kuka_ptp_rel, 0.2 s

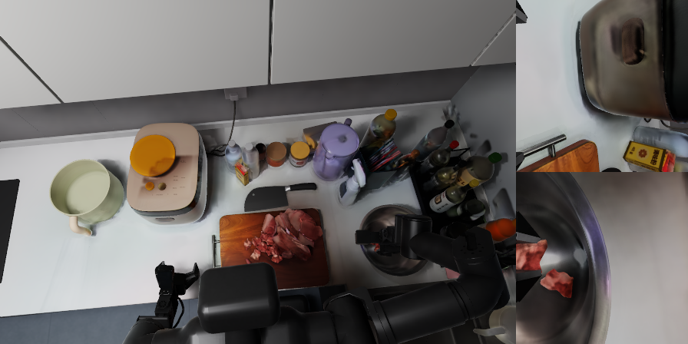R joints 34 -109 22 -111 -26 17 25, 240 -501 70, 0 -1 -100, 99 -15 0, 26. L joints 58 9 3 -142 4 27 -3, 256 229 110, 81 -12 -57, -15 -99 -1, 107. Camera 65 -45 1342, 38 -3 -93, -10 -99 -1

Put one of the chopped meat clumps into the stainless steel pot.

R: PTP_REL {A1 8.84, A2 2.82, A3 -8.14, A4 3.13, A5 2.06, A6 0.16, A7 0.26}
R: GRIP(23.3)
